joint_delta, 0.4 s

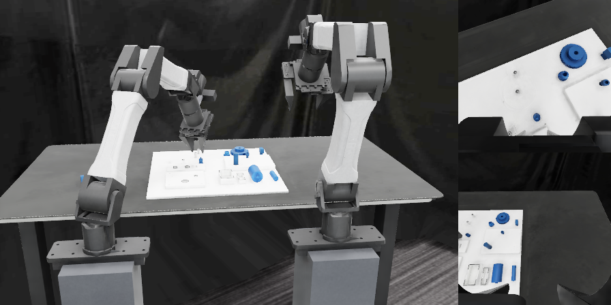R joints -1 72 71 -42 1 0, 333 -256 227, 73 -2 -68, -2 -100 1, 73. L joints -24 129 106 -32 0 0, 495 32 62, 53 -23 -82, -41 -91 0, 32. Camera -843 66 496, 94 -9 -32, -10 -100 0

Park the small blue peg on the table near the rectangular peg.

L500511509502501500501
